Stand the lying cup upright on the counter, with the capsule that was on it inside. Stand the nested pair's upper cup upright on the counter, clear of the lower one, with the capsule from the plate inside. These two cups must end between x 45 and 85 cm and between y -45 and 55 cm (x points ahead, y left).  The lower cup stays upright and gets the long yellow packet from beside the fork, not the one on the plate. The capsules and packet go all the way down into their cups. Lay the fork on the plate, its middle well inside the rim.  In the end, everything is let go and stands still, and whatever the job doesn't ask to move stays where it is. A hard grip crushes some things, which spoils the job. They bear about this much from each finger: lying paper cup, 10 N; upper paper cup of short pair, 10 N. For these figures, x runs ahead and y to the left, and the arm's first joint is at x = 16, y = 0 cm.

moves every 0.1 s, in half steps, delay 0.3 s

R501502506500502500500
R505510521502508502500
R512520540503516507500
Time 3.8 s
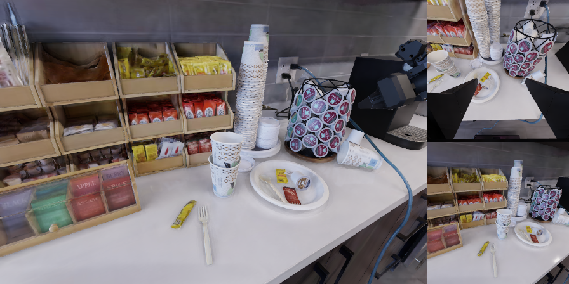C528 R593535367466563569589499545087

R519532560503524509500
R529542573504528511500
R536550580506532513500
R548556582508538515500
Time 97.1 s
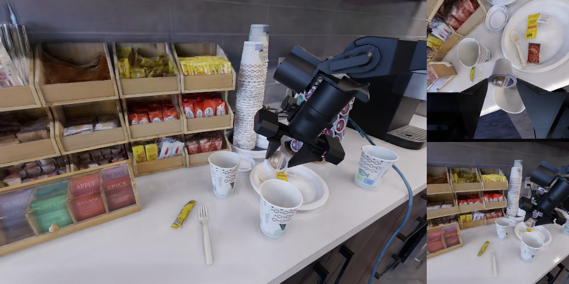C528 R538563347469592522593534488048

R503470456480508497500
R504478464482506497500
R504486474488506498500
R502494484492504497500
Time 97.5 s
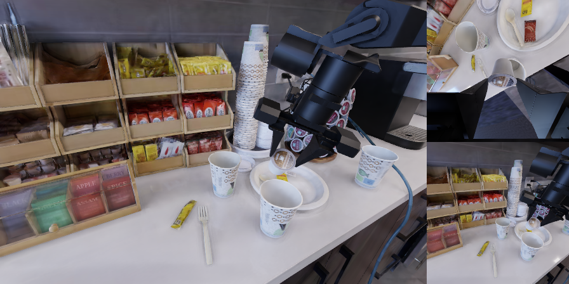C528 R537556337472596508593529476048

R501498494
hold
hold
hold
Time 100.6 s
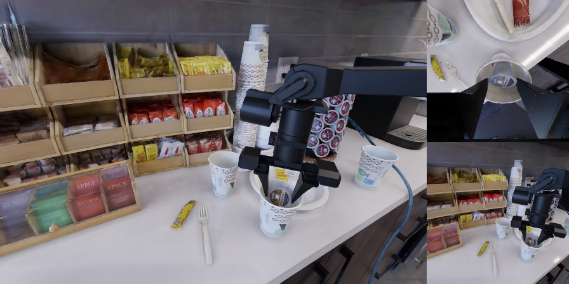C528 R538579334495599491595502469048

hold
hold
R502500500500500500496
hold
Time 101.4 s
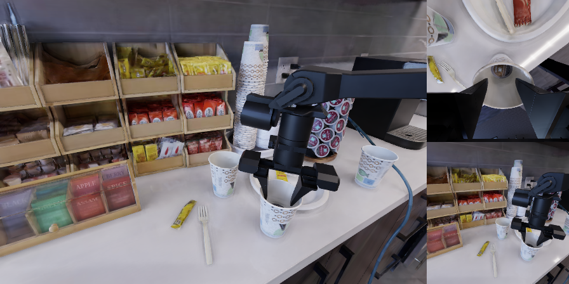C528 R538581335495599491595502469050

R500494500
R500486500
R500480500
R500478500
R500476502502500502500
R502474502501500504500
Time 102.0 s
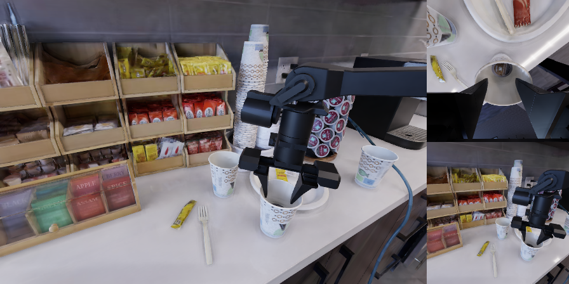C528 R538579335494599491595503469050

R500474500501500506495
R498472500503500507495
R500472502503500507500
R500472500503500507500
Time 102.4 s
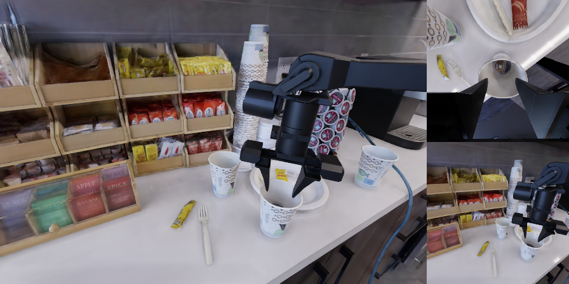C528 R538575335493599492595504469048

R500474500505500507495
R500472500505500507495
R500472500505500507495
R500472502503500509500
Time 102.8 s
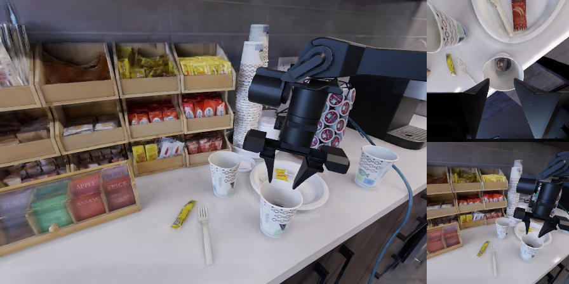C528 R538569335488599494595509469043

R500474502503500509500
R500476500503500507500
R500478500503500505500
R498482500503500505500
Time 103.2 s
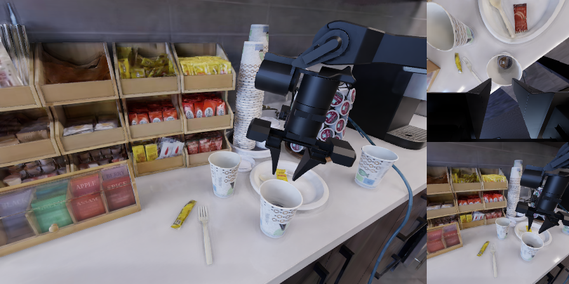C528 R538564335483599497594515469037

R498490500
hold
hold
hold
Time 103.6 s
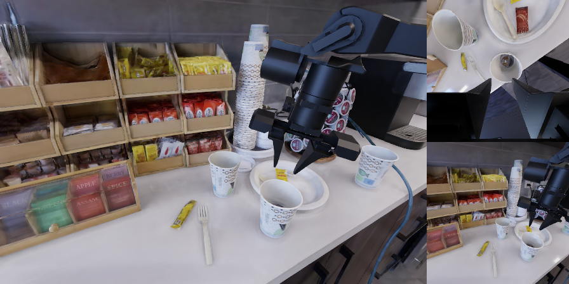C528 R538560335480598499593519469037

R490506502504496501500
R460526508518486499500
R422546510535474497500
R390560505547464497500
R371564494553462498500
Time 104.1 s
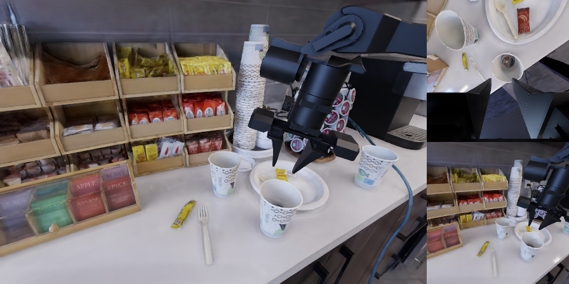C528 R536560336479598501594520472037

R368560479555464500500
R379554469550468502500
R406542467542474502500
R443524477526486502500
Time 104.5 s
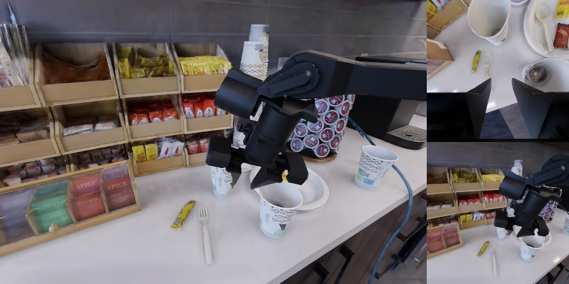C528 R514573335477594527597523503037

R479510491510496500500
R496500499
hold
hold
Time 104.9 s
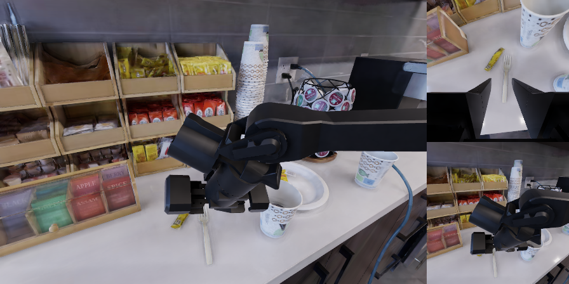C528 R498581329471585544595520524037

hold
R500506502
R500514500500500498500
R500520500499500496500
R500526500499500494500
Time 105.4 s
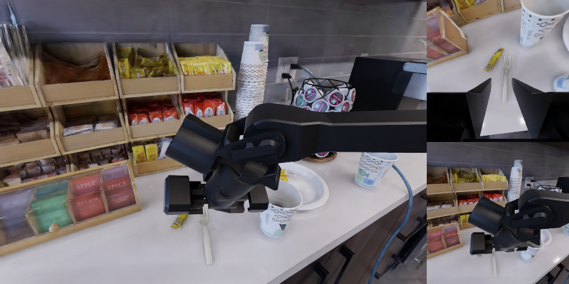C528 R498581329471585545595520524037

R500528500497500493500
R498528498497498495500
R498530500499498496500
R500532500499500494500
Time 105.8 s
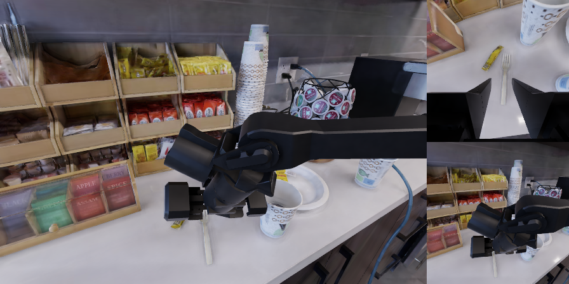C528 R498585330473586544596518523037

R500530500499500494500
R500528500497500493500
R498526500
R498528500
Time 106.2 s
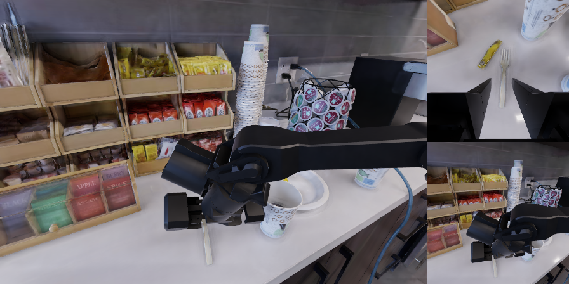C528 R498591330476587543596514523037

R500528500
R500528500500500498500
R498520500
R500520500
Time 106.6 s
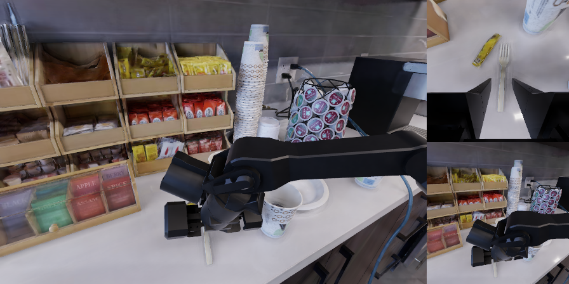C528 R498597330479588542596512523037

R500516500
R500512500
R500504500500500500495
R500502500500500500495
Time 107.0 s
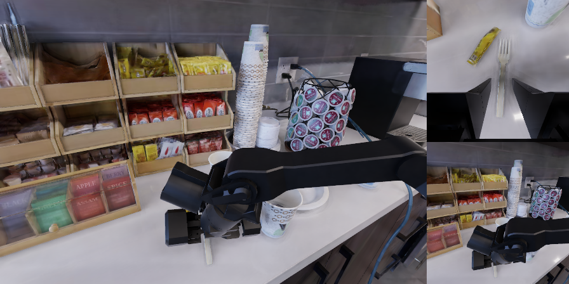C528 R498601330479588542597511523037

R500502500500500500492
R500502498500500500492
R500500498500500500492
R500500498498500500492
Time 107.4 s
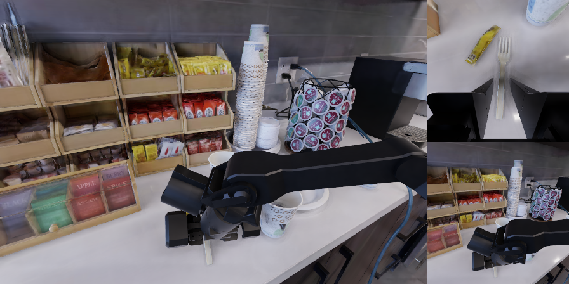C528 R498602330479588542597512523029

R500500500500500500492
R498498500500500500494
R500502500500498500495
R500500500500500500495
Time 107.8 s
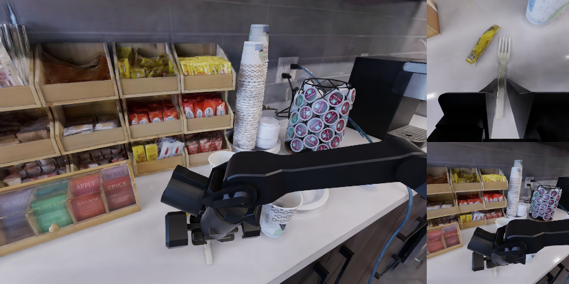C528 R498602329479588542597512523012

R500502500500500500495
R500500500500500500495
R502500500500500500495
R500496500500500498506
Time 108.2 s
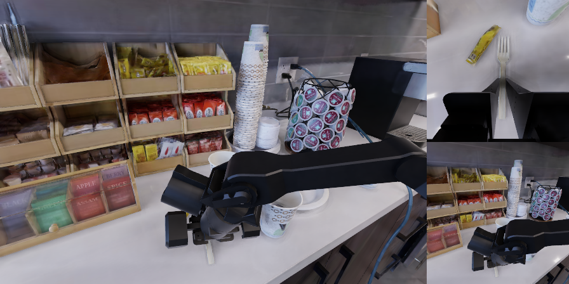C528 R498602330479588542597512523008

R500488500
R500482500
R500478500500500502500
R500472500501500504500
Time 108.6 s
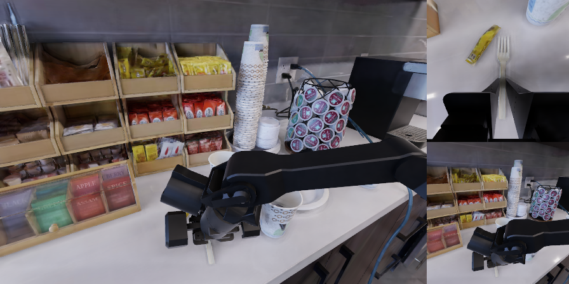C528 R498601330480588542597511523008

R500470502
R500474500501500504500
R500474500
R502482500
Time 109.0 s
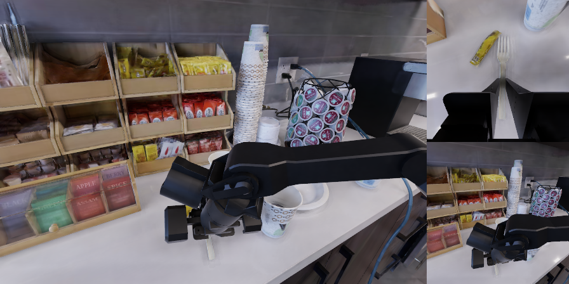C528 R498597329479588542597512523008

R500482500
R500486500
R498492500
hold
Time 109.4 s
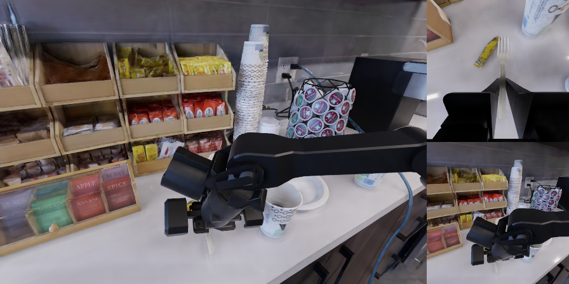C528 R498593330477588543596513523008

hold
hold
hold
hold
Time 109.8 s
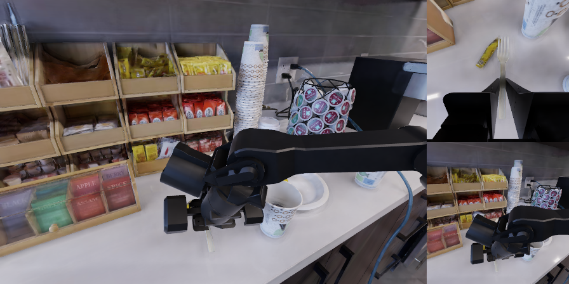C528 R498592329477587543596514523008

R498448502504500513500
R500350502511500532500
R504320501512500538500
R504396499507500521500
R502478500
R500506500
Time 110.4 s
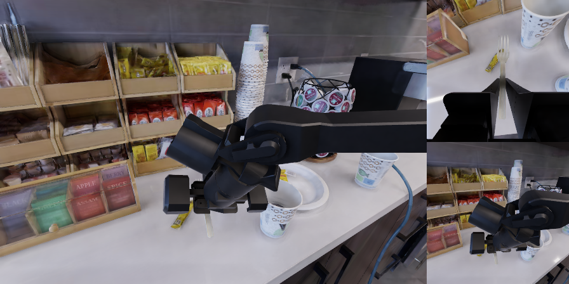C528 R497575330466582546594525524008

hold
hold
R512498516500502500500
R548496556499508494500
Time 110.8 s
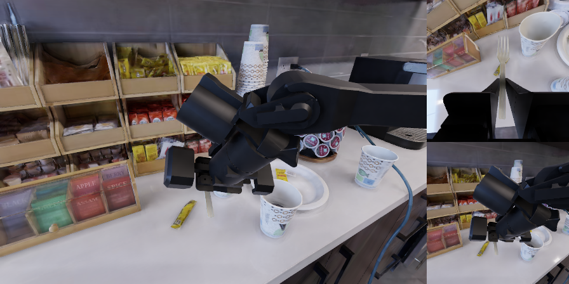C528 R498567330462579548592530525008

R599494604498516490500
R651492637496524485500
R689496641495528483500
R710502622493528483500
R714508594491528482500
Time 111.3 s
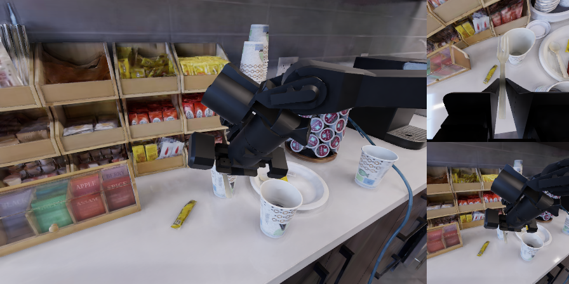C528 R511565344469581550595526517008

R693510562490526486500
R655512534491520491500
R595510513495512495500
R536506502
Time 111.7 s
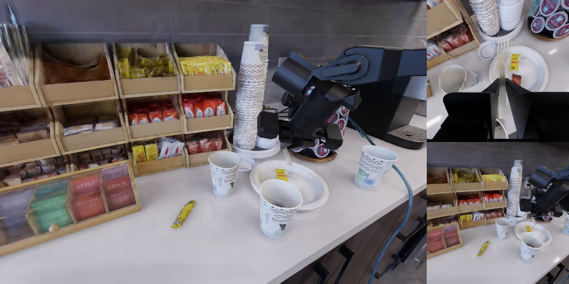C528 R552565367489586549599515496008

R506502499
hold
hold
hold
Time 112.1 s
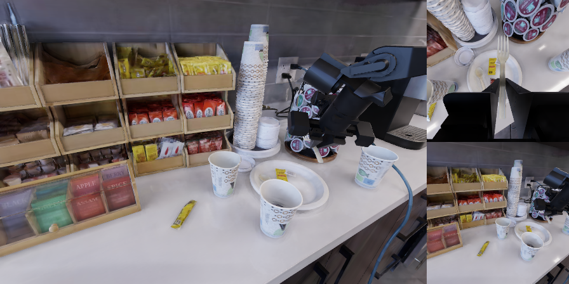C528 R569566370495588547599511489008

R498514502
R495552505
R491594507
R495618503
R503610496
R505574495
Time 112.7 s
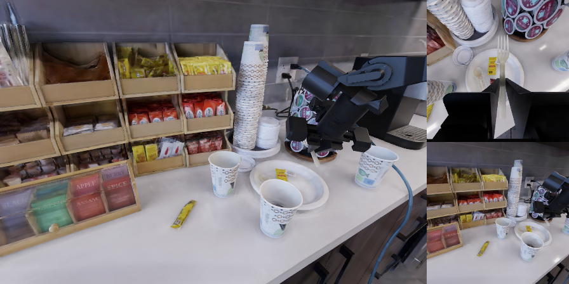C528 R568573370495588547599512489008

R502532498
R500506500
hold
hold
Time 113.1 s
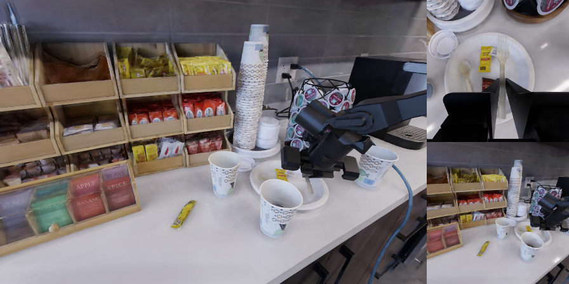C528 R569591370495588547599511489008

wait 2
R500506500
R500514500
R498520502
R500522502
R500524500
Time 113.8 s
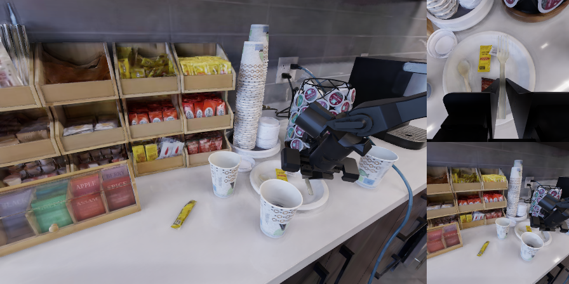C528 R569592370495588547599511489008

R500524500
R500522500
R500518500
R500514500
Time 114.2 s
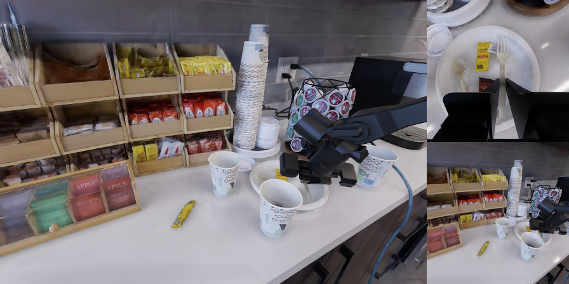C528 R569596370495588547599511489008

R500510502
R500504500500500500517
R500502500498500500517
R500502500498500500510
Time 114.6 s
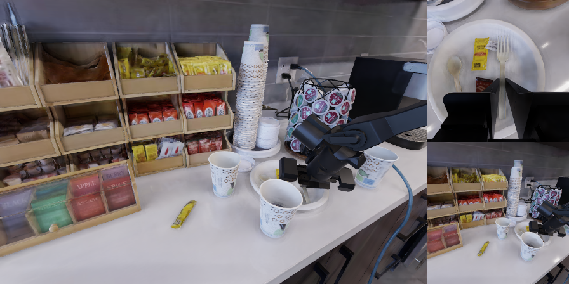C528 R569599370495588547599511489008

hold
hold
hold
hold
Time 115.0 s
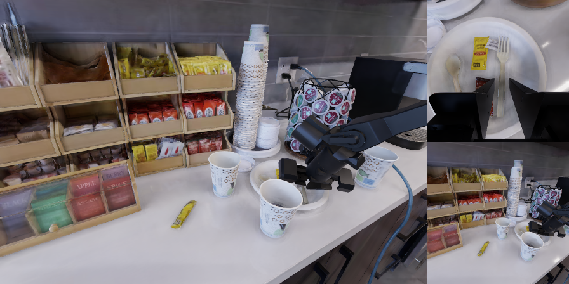C528 R569600370495589546599511489025

R500492500
R500486500
R500476500
R500474500
R500472500500500500508
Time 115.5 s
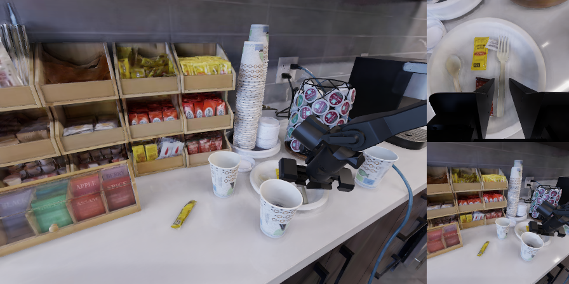C528 R569599370495589546599511489025

R500472500502500500508
R500476500502500500512
R500478502500500500506
R500488502
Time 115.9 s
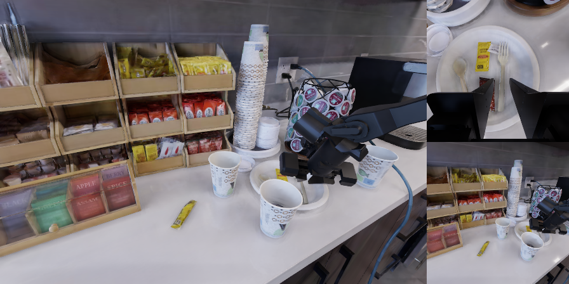C528 R569594370495589546599511489031

R500496500
hold
hold
R488494500502496500500
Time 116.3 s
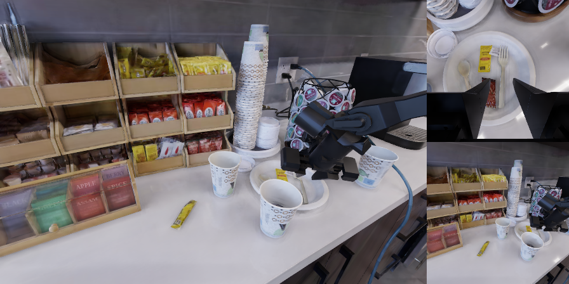C528 R569591370495589546599511489041

R462484498502484500500
R422470496504468501500
R388458489506454501500
R366446479508444501500
R352438465510438502500
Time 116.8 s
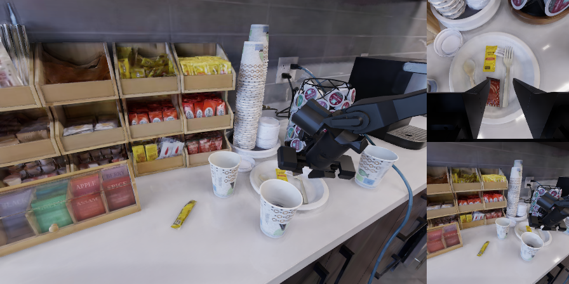C528 R564589370492588547599511496041

R350436452514436502500
R356440439514436502500
R371444433514440502500
R393450433514448502500
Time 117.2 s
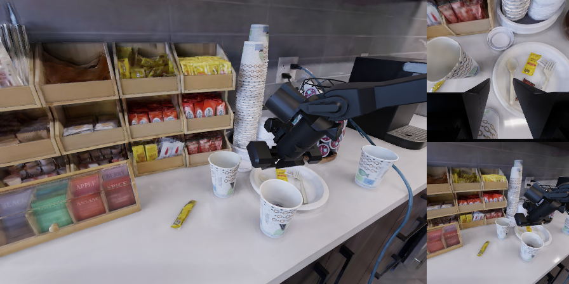C528 R536579365473585544593512535041

R421460445510460504500
R453476464506476501500
R484490487504492501500
R496500497
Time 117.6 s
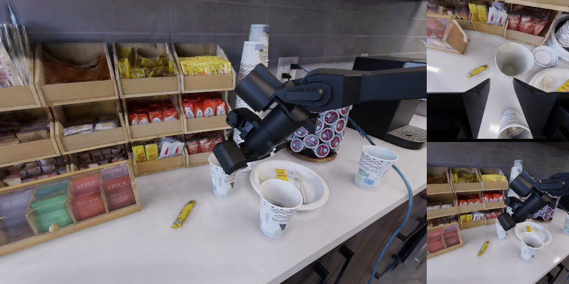C528 R512569352455581537572509569041

hold
hold
hold
hold
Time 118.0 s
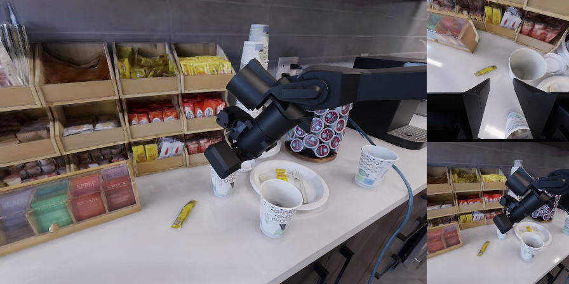C528 R508567349452580536567507574041

R487508492500494502500
R457540475504480501500
R424576452510468504500
R408602429514458504500
R413606420514456504500
R431590424514460504500
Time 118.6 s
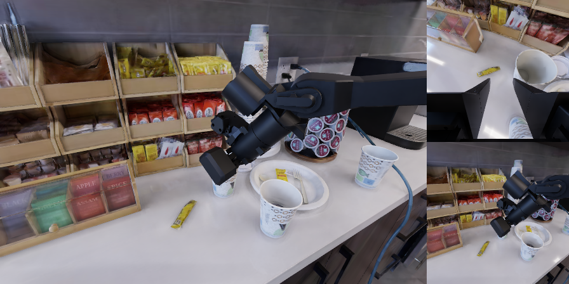C528 R503572346448579533561507579041

R457560449510474504500
R483526479504490501500
R496504497
hold
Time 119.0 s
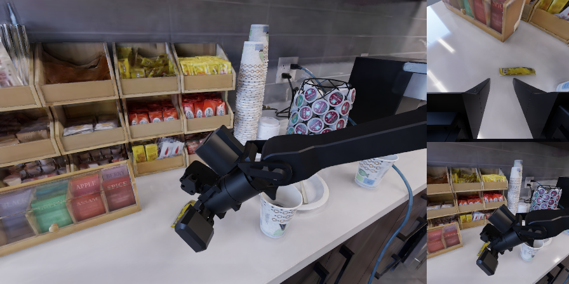C528 R488592331438575523536501593041

hold
hold
hold
hold
